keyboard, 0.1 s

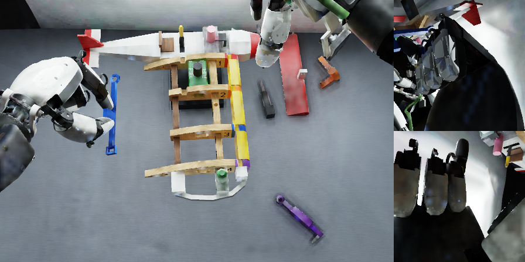R 107 557 445, -53 83 -16, 1 -18 -98, 87, tips 34 129 71, 36 17 81, 25 72 4, 40 72 -9, 54 69 -26. L -139 602 321, 91 41 7, -4 -7 100, 14, tips 31 -89 67, 31 -50 67, 17 -69 6, 31 -69 -8, 46 -70 -20. Camera 745, 0 90 44, 100 0 0

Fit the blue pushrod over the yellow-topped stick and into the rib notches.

R> d3 f3 w3 k1 e1 j1 z6 L> d11 r7 w10 k1 e2 j2 x14
